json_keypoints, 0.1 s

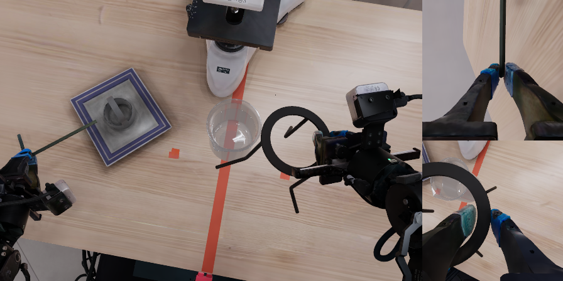R 303 -133 236, 51 36 -79, 35 -92 -19, 15. L 234 342 76, 90 16 -41, -37 -22 -90, 5. Camera 130 -3 815, 24 4 -97, 17 -99 0
{"right": {"points": [242.7, -176.3, 330.1, 297.2, -117.3, 239.2, 309.6, -149.6, 232.5]}, "left": {"points": [126.5, 321.9, 125.3, 229.5, 338.9, 64.8, 238.8, 344.4, 87.4]}}

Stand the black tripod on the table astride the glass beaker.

{"right": {"points": [255.3, -180.7, 316.9, 315.8, -122.7, 230.4, 320.6, -141.0, 223.9]}, "left": {"points": [126.5, 321.7, 125.4, 230.4, 339.3, 67.1, 237.8, 343.7, 85.2]}}
